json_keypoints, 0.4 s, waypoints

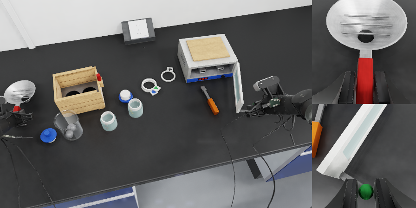R 401 -412 75, 57 13 -81, 22 -97 0, 15. L 582 417 46, 78 -6 -62, -7 -100 0, 16. Camera 18 34 778, 55 -13 -82, -23 -97 0
{"right": {"points": [333.5, -427.1, 173.0, 397.5, -394.7, 75.2, 405.3, -428.8, 75.3]}, "left": {"points": [488.2, 424.4, 120.8, 580.4, 399.4, 46.0, 583.1, 435.4, 45.9]}}

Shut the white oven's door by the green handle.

{"right": {"points": [366.0, -339.7, 174.1, 432.3, -316.4, 76.3, 436.4, -335.9, 76.5]}, "left": {"points": [488.8, 424.3, 121.2, 581.7, 406.6, 46.6, 583.2, 426.6, 46.5]}}
